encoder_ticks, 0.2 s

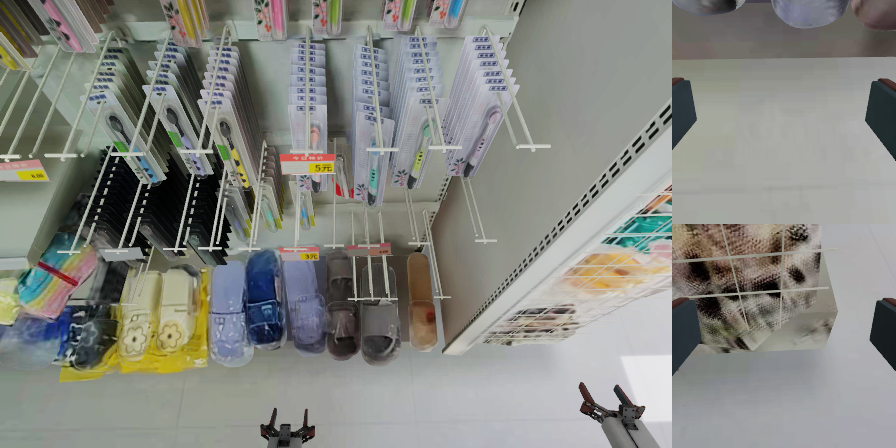R joints 107 -81 -85 -86 10 48 -4, 710 -397 251, 84 -5 -55, -5 -100 1, 78. L joints -80 -88 102 -102 14 46 -17, 637 401 137, 74 1 -68, 1 -100 -1, 78. Torso joints 129. Base. Camera 543 254 1362, 49 3 -87, 3 -100 -2
3269,1129,1078,1064,2164,2590,2003,78,1143,1042,3205,886,2206,2567,1854,78,129,0,0,2048

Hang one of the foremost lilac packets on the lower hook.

3232,1105,1084,985,2114,2547,2026,78,1143,1042,3205,886,2206,2567,1854,78,129,0,0,2048
